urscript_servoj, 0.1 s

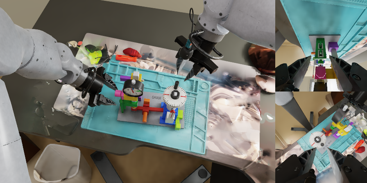R joints 30 -83 -57 -61 69 -25 75, 455 -39 239, -25 24 -94, 69 72 1, 29. L joints -31 -69 94 -89 86 37 38, 414 166 113, 2 -64 -77, 100 3 0, 51. Camera 83 40 790, 47 7 -88, 16 -99 0
servoj([0.5218, -1.4499, -0.9934, -1.0702, 1.2067, -0.4355, 1.3057]) # right
rq_move(166) # right
servoj([-0.5368, -1.2048, 1.6442, -1.5557, 1.5003, 0.6446, 0.6713]) # left
rq_move(98) # left

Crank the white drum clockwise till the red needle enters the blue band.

servoj([0.5222, -1.4505, -0.9945, -1.0702, 1.2079, -0.4362, 1.3054]) # right
rq_move(162) # right
servoj([-0.5340, -1.2063, 1.6397, -1.5539, 1.4982, 0.6443, 0.6700]) # left
rq_move(97) # left
